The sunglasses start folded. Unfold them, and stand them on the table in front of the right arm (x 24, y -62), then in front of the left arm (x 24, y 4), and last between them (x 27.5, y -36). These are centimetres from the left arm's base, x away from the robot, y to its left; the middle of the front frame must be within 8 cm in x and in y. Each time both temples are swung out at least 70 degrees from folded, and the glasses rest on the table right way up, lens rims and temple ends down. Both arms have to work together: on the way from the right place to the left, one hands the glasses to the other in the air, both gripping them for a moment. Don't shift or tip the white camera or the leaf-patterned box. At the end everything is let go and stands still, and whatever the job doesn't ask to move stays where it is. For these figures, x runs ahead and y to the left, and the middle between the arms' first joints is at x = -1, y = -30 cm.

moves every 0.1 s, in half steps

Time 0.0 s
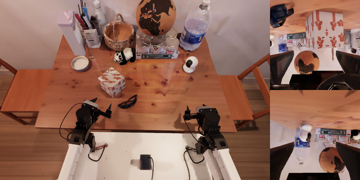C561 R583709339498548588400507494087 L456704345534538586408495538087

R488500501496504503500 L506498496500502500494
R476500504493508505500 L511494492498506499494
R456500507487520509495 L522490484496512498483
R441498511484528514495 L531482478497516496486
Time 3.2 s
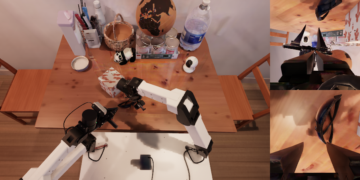C561 R497716350502599514443489582048 L476695330564541565427505568002

R485518495487510498500 L506494496
R491518496490508497500 L506494496
R496516494491508496500 L503492499
R498518495492508494495 L502492501501500498496
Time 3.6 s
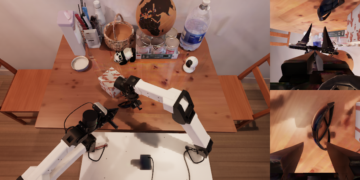C561 R493717350500600510447492585046 L477695329565541564428506569001

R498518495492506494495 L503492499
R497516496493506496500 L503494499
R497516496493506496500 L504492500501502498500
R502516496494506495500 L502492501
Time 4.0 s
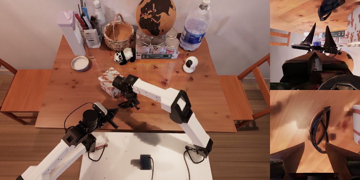C561 R490717351498600507450493586043 L477695329565541564428506569000

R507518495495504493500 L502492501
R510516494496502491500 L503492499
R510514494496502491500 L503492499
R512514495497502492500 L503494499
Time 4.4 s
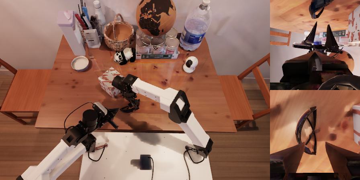C561 R490718350499600506451494587043 L477695329566541563429506570000

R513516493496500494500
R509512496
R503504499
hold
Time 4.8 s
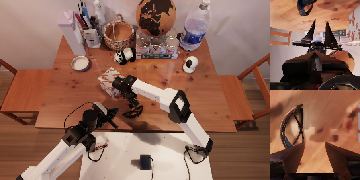C561 R491719350500600505451496587043 L478694329566540563429506570000

hold
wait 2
R506500487498502499500
R512496477
R516486454495506502500
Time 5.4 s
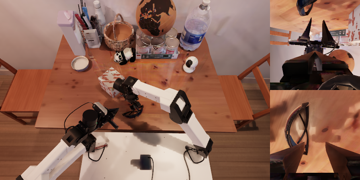C561 R494720346503600503451499587043 L477694329566540564429506570000

R518480437494508504500
R513484448494508504500
R509496451494508504500
R515506447494508504500
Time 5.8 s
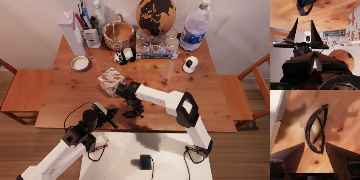C561 R499719336504600499455503589043 L477694329566540564429506570000

R508524457496506504500
R498538477497504505500
R494546495499504506500
R492544498
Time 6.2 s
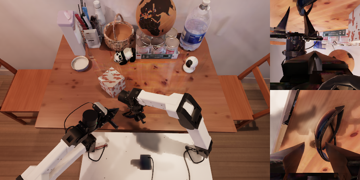C561 R500726332503600497456504590043 L477694329566540564429506570000

R491536500500502504484
R493530501500502504484
R494516499500502504472
R494508499501502503480
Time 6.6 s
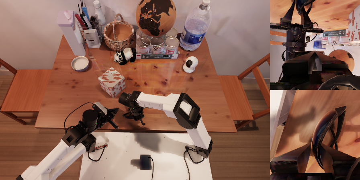C561 R500731332502600497456503590012 L477694329566540564429506570000

R493502501499502502485
R496500500499500502493
R496494498499500502494
R498488499499500502494
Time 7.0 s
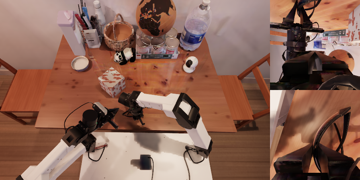C561 R500731332502600497456503590007 L477694329566540564429506570000

R506472501503496508494
R513456505507490513494
R520450514513484522494 L504500502500502500500
R526452520518478527494 L509498504501506498500
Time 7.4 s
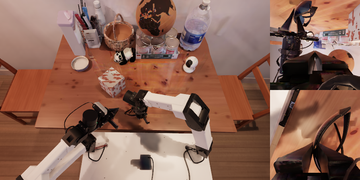C561 R504724332494600502450495587007 L478694329566540564429506570000

R529454523520474530494 L530498511504516493500
R525454522522472531494 L548498515507524490500
R523454521521472533494 L564498519510532485500
R523454521521472533494 L573492523512536481500
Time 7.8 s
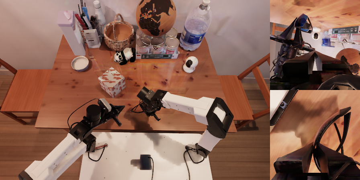C561 R512716336476596512440476576007 L487695333577534554440509579000

R510468516515482523494 L551490514509526487500
R508468515515480523494 L551486514512526486500
R517464515518476527494 L562494520511532483500
R511466514516482522494 L546494512509524487500
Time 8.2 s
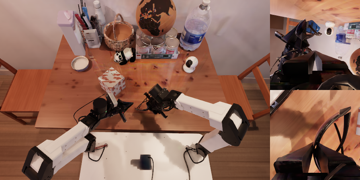C561 R517711338462591516436462567007 L497694337588525541455511589000

R508466515517480524494 L544486511512524486500
R519464516519476530494 L556492517510530485500
R527456522524472532494 L566494520512534481500
R523454521526470533494 L566484520513534479500
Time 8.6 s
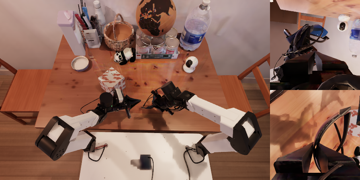C561 R524707341447583519436446555007 L508694341595515526472510596000

R523456521526468533494 L562484515513532479500
R524456519527468536494 L558490514511532483500
R524456519527468536494 L551494510507530486500
R525456517529468535494 L546496510506528487500
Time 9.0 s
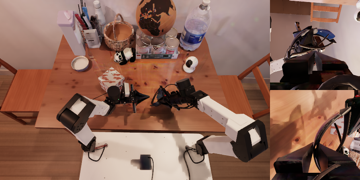C561 R531701344429568519441429537007 L519692345600503508492505600000

R523456516530470533494 L541500507505524489500
R521460513528472530494 L533504505502520492500
R513466509523476525494 L521506502501514494500
R510470507519480521494 L517508502499512497500
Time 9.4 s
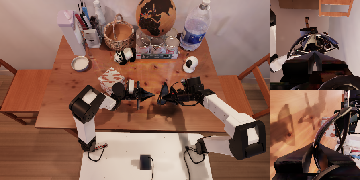C561 R536697346418555515448417521007 L525691347600496497503502600000

R510472507517482520494 L515508501499510497500
R508474506516486517494 L513510500498508499500
R507476504515486514494 L512510499498508499500
R504474504515488514494 L509510500497508501500
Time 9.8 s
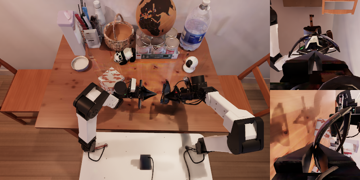C561 R539696347413548512453413513007 L528690348600494493507500600000

R507476504513488513494 L509512500497508501500
R507476504512488515494 L511512501497508501500
R504478502512490513494 L507514499497506501500
R497482501511494510494 L502512496
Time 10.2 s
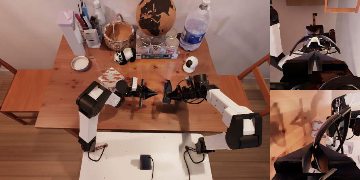C561 R541695348411544510457410509007 L529690349599492489511499599000

R496482500510496507494 L499512497
R496484503508496506494 L499512497
R496484503508496506494 L499514497
R496484503506498505494 L499514497
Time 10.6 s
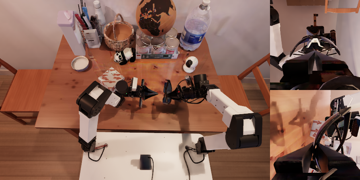C561 R540694348410543510458410507007 L529691349599492489511499599000

R497488501504498504494 L501510498
R497492501 L501506498
R499496502 L500506500
L500506500
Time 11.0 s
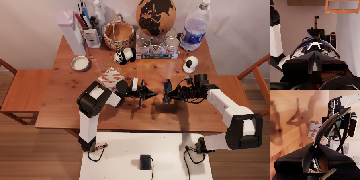C561 R540693348409541510459409505007 L530692348599493488512500599000

hold
hold
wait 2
L507496499
L514492498
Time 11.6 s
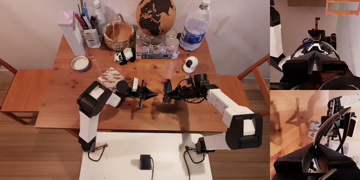C561 R540692348409541510459409505007 L530692348599494488512502599000

L532480498504498500500
L547470501509498500500
L551468501507498499500
L547472499
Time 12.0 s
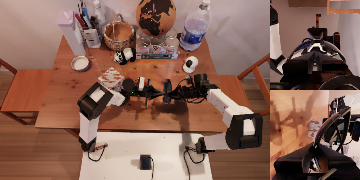C561 R540692348409541510459409505007 L538688347599494487513499599000

L533470501
L521464502
L499456506
L486452506
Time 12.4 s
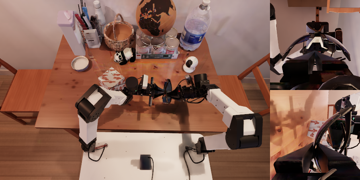C561 R540692348409541509460409505007 L541682347599495488512500599000

L472446506
L467444503
L467444503503500499514
L468448502502500501506
